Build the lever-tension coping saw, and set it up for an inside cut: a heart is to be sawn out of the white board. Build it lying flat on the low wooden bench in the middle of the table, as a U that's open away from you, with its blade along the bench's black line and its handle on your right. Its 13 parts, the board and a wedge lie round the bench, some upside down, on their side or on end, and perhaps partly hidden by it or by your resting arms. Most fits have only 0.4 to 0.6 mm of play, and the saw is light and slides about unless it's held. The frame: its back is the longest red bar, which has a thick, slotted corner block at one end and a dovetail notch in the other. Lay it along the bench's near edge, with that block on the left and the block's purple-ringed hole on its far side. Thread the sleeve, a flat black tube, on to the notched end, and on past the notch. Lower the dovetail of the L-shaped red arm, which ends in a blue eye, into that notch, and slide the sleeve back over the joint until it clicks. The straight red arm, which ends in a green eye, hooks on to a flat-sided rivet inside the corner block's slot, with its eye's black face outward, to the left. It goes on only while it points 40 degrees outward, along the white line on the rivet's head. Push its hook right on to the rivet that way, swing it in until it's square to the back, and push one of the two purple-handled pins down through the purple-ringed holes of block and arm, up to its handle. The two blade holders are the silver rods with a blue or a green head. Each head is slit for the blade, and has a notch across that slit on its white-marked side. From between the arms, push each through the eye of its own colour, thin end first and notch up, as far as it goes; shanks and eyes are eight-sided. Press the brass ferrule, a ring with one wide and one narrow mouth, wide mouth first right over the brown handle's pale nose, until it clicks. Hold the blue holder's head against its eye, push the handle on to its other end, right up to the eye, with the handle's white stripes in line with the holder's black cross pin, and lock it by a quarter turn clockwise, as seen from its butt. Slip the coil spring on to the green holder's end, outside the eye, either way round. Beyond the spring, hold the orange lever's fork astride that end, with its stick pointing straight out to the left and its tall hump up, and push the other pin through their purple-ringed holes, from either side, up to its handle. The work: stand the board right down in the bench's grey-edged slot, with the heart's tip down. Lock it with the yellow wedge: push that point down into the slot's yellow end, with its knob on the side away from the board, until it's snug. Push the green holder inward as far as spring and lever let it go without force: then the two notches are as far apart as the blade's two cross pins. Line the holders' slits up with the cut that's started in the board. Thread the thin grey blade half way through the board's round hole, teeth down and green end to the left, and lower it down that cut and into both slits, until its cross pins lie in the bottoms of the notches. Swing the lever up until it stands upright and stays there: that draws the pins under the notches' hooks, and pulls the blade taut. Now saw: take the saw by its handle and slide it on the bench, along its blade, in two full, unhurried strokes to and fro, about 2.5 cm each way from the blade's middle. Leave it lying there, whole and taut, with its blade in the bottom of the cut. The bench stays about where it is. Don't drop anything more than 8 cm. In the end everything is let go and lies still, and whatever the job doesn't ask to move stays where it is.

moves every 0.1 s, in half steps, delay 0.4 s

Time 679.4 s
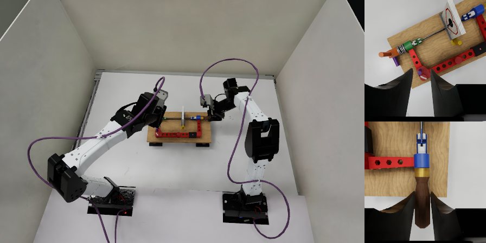C562 R533722372431573499500501600026 L473696359530571563590501456030

hold
hold
hold
hold
hold
hold
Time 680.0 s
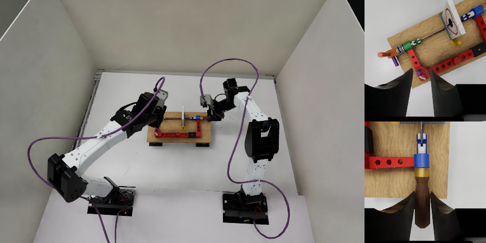C562 R532722372430571498499502600026 L473696359530571563590501456030

hold
hold
hold
hold
R504502500
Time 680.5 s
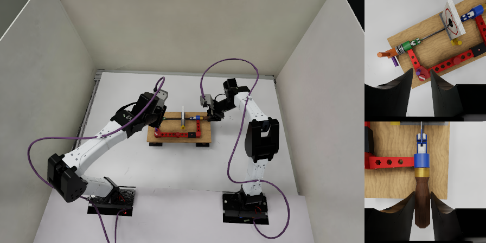C562 R532722372429571498500502600026 L473696359530571563590501456030

R506500500
R512502501
R518502501
R524502500
R530502500
R540502501
R550502500501500492490
R558502502503500490490
R560502502503500488490
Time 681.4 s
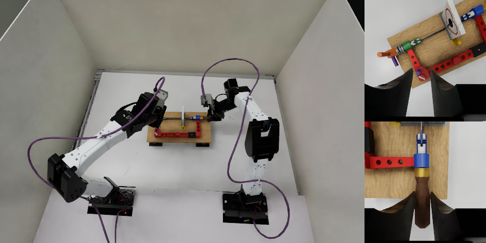C562 R532722372428569498499503600026 L473696359530571563590501456030

R560502502503498488490
R558500502505498488490
R554498504505498486490
R552498504507498485490
R544498505507498485490
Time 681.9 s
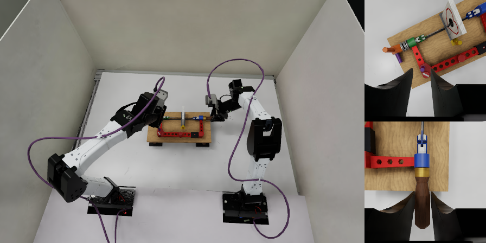C562 R537723372425567497500504600026 L473696359530571563590501456030

R540498505507498485490
R536498505507498485490
R534498506507498485490
R530498504507498485490
R526498504507498485490
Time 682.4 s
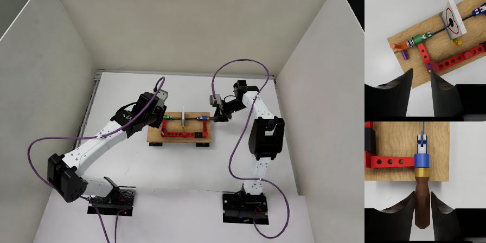C562 R541723372425566497500504600026 L473696359530571563590501456030

R520498505507498485490
R514498505507498485490
R506498506507498485490
R498498506507498485490
R492498507507498485490
R482498505507498485490
R474498504507498485490
R468498504507498485490
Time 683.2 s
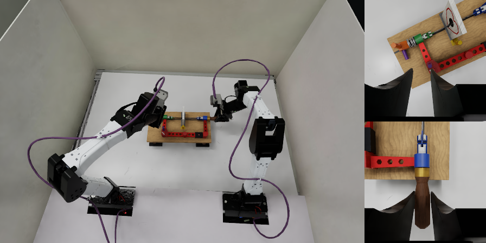C562 R541723372425566497500505600026 L473696359530571563590501456030

R476498504507498485490
R482498503507498485490
R486498501507500487490
R482498501507498487490
R476498502507498487490
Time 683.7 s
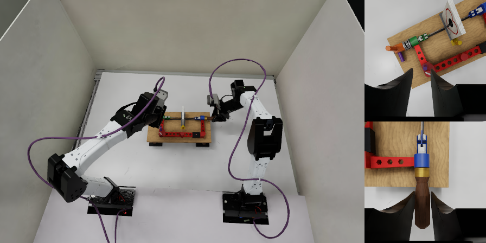C562 R537723372426567497500505600026 L473696359530571563590501456030

R472498502509496487490
R472498502509496487490
R470498502509494489490
R474498502509494491490
R476500502509494491490
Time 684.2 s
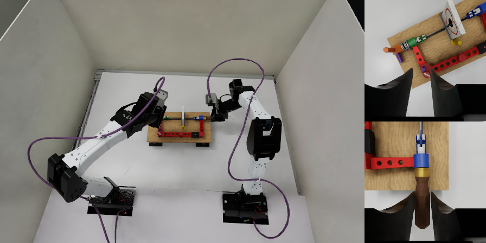C562 R536723372426567497502506600026 L473696359530571563590501456030

R476500502509494491490
R476500502509494491490
R476500502509494491490
R476500502509494491490
R476500502509494491490
R476500502509494491490
R476500502509494491490
R476500502509494491490
R476500502509494491490
R476500502509494491490
R476500502509494491490
R490500501509492491490
R504500500509492491490
R504500500509492491490
R508500499509492491490
R514500499509492491490
R514500501509492491490
R514500501507494491490
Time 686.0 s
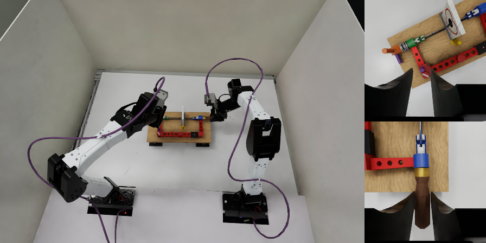C562 R535723372427568497502506600026 L473696359530571563590501456030

R512500501507494491490
R510500503507496491490
R504500504507496491490
R500500502507496491490
R494500502507496491490
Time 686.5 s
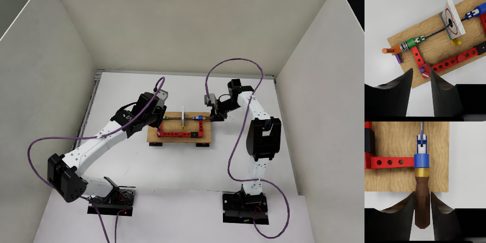C562 R535723372427568497500505600026 L473696359530571563590501456030

R490500501505496492490
R488500501505496492490
R484500501505496492490
R478500500505496492490
R478500500507496491490
R476500500507494491490
R476500500507494491490
R476500500507494491490
R476500500509494491490
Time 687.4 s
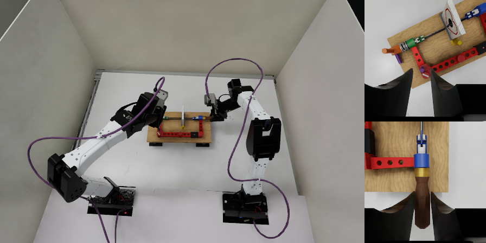C562 R535723372427568497501506600026 L473696359530571563590501456030

R476500500509492491490
R478500500509492491490
R478500500509492491490
R478500500509492491490
R478500500509492491490
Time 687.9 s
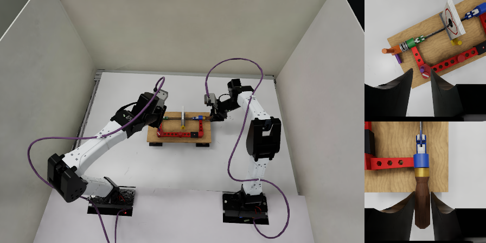C562 R535723372427568497502506600026 L473696359530571563590501456030

R478500500509492491490
R478500500509492491490
R478500500509492491490
R478500500509492491490
R478500500509492491490
R490500501509492491490
R504500500509492491490
R508500499509490491490
R512500499509488491490
R512500499507488491490
R514500501507488491490
R514500501507490491490
R514500501507492491490
R512500501505494492490
R510500501505494492490
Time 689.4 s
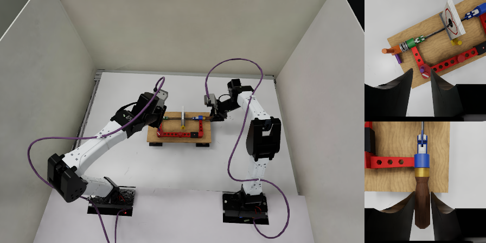C562 R535723372427568497499504600026 L473696359530571563590501456030

R504500502505494492490
R500500502505494492490
R494500502505494492490
R488500503505494492490
R488500503505494492490
R484500503505494492490
R478498502505494492490
R478500502505494492490
R476500500505494492490
R476500500505492492490
R476500500505492492490
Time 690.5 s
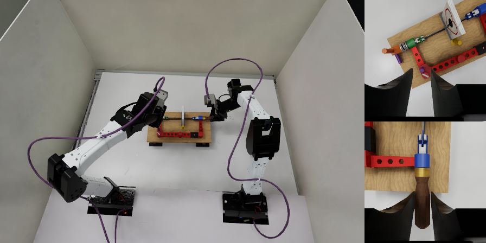C562 R535723372427568496498504600026 L473696359530571563590501456030

R476500500507492491490
R476500500507492491490
R476500500507492491490
R478500500507490491490
R476500500507490491490
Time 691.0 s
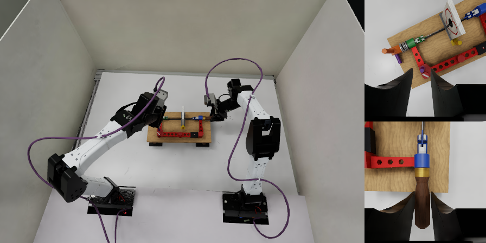C562 R535723372427568496499505600026 L473696359530571563590501456030

R476500500507490491490
R476500500507490491490
R476500500507490491490
R476500500507490491490
R478500500507490491490
R478500500507490491490
R490500499507490491490
R502500500507490491490
R502500500507490491490
R504498502507494491490
R508496503507496491490
R510494503507498491490
R510494503507500491490
R510494503507500491490
R510494503507500491490
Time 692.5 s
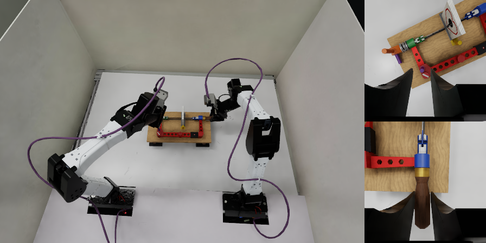C562 R535723372427568496499505600026 L473696359530571563590501456030

R508494501505500492490
R504494502505500492490
R498494500505500492490
R492494501505500492490
R492494501505498492490
R488494501508498493490
R482494501508498493490
R482494501508498493490
R480494501508496493490
R478494502510496493490
R478494502510494493490
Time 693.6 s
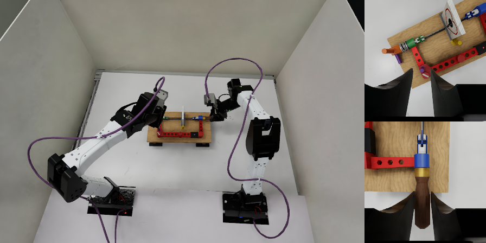C562 R535723372427569496500506600026 L473696359530571563590501456030

R478494502510494495490
R478494502510494495490
R482496499508496495490
R492496499506498496490
R496496498504498496490
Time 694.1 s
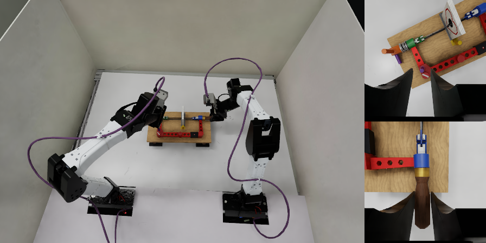C562 R534722372428570497501505600026 L473696359530571563590501456030

R498496498
R500496498
R504496498
R504496498
R506496498
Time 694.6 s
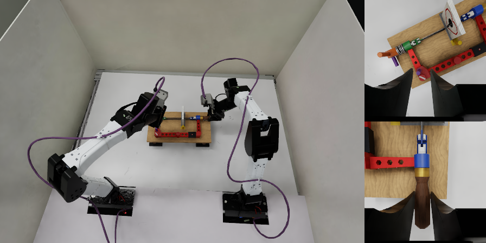C562 R532722373429570497499503600026 L473696359530571563590501456030

R506496498
R506496498
R504496500
R504496502
R506496502
R508496501
R514498501
R520498503
R528498502
R532498500
R540498501
R548498501
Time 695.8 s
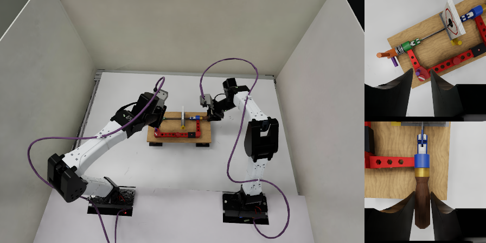C562 R532722372429571497498502600026 L473696359530571563590501456030

R550498500
R548498503
R546498503
R544498505
R540498505
